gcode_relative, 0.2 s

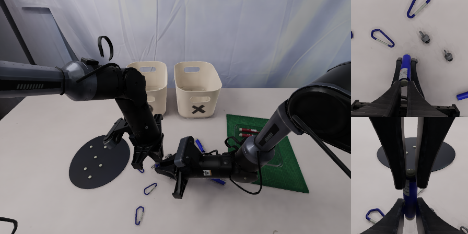R 255 41 54, 21 91 -36, 97 -23 -2, 12. L 257 48 108, -7 -24 -97, 98 -22 -2, 7. Camera -9 1 493, 74 -1 -68, -1 -100 0

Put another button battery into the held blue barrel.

T1 G91 G1 X0.0 Y0.0 Z0.0 A0.0 B0.0 C0.0 S0.0
T2 G91 G1 X0.0 Y0.0 Z0.0 A1.0 B-0.3 C0.0 S0.0
